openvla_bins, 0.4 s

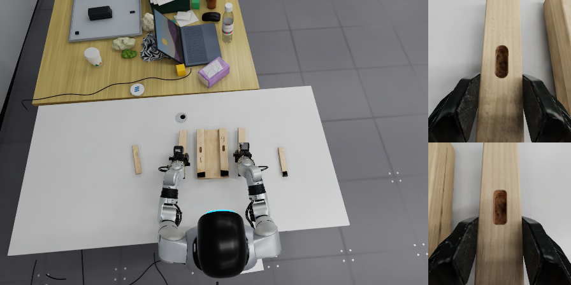R 126 41 1168, 2 -36 93, 100 4 -1, 35. L -145 54 1165, 2 -37 93, 100 -1 -2, 35. Camera 1132, -1 -39 -92

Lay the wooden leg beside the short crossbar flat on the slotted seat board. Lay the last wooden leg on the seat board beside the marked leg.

102 127 130 129 124 119 73 162 126 131 128 126 123 74
